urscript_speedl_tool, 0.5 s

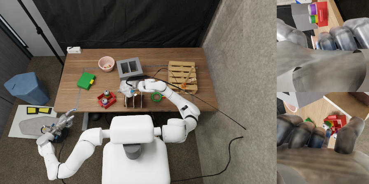R -111 1133 589, 0 97 25, 88 12 -46, 55, tips -53 -137 220, -56 -212 221, -19 -163 137, 2 -167 131, 22 -172 125. L -511 1220 439, 96 -7 27, -17 65 74, 91, tips -54 115 214, -58 225 215, -11 152 136, 10 155 132, 31 158 127. Camera 1350, -1 89 46, 100 1 0

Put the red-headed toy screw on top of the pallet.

speedl(in_tool([0.075, 0.118, 0.000, -0.08, -0.18, 0.35]), a=5) # right
rq_move(111) # right
set_thumb([0.000, 0.000, 0.000]) # right
set_index([0.000, 0.000, 0.000]) # right
set_middle([0.000, 0.000, 0.000]) # right
set_ring([0.000, 0.000, 0.000]) # right
set_little([0.000, 0.000, 0.000]) # right
speedl(in_tool([0.000, 0.000, 0.000, 0.00, 0.00, 0.00]), a=5) # left
rq_move(14) # left
set_thumb([0.000, 0.000, 0.000]) # left
set_index([0.000, 0.000, 0.000]) # left
set_middle([0.000, 0.000, 0.000]) # left
set_ring([0.000, 0.000, 0.000]) # left
set_little([0.000, 0.000, 0.000]) # left
